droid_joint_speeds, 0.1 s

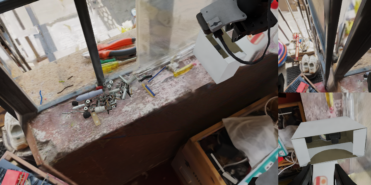R joints -10 107 100 -78 -2 -109, 364 -289 159, 10 2 -100, 98 15 10, 27. L joints 19 52 65 -48 14 9, 276 279 303, 83 2 -55, 3 -100 0, 98. Camera 40 5 616, 44 -10 -89, -23 -97 0

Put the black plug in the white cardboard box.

[-0.01, -0.01, -0.03, 0.04, 0.00, 0.00, 0.73, 0.00, 0.00, 0.00, 0.00, 0.00, 0.00, 0.00]
